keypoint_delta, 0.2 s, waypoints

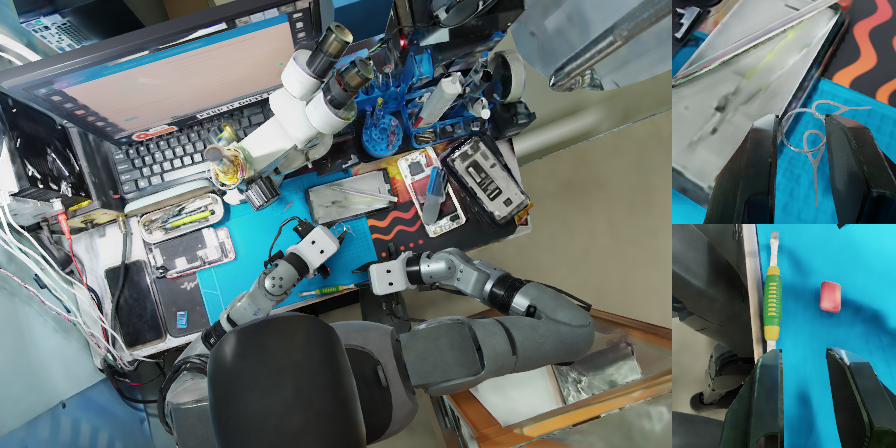R 56 811 -69, -82 56 -15, -16 4 99, 18. L 17 807 18, 64 54 55, 65 0 -76, 19. Camera 851, 2 100 4, 100 -2 0

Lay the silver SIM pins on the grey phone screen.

R500506487501495494499497494 L514513543487506509505506487
